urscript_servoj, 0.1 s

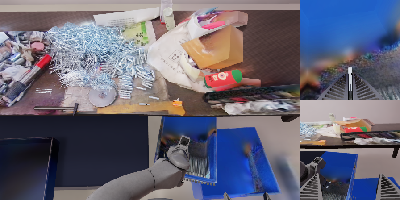R joints -128 4 8 -164 6 -17 5, 340 -263 340, 93 -2 -36, -2 -100 -1, 119. L joints -21 -3 125 -57 -126 10 32, 590 -125 38, 49 -21 -85, -41 -91 -1, 6. Camera 329 50 964, 52 -2 -86, -2 -100 1
servoj([-2.2287, 0.0648, 0.1362, -2.8651, 0.0966, -0.3048, 0.0810]) # right
rq_move(2) # right
servoj([-0.3719, -0.0553, 2.1813, -0.9915, -2.1966, 0.1755, 0.5590]) # left
rq_move(241) # left

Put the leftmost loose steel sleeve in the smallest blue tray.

servoj([-0.3452, -0.0763, 2.1840, -0.9436, -2.1904, 0.1803, 0.5403]) # left
rq_move(255) # left
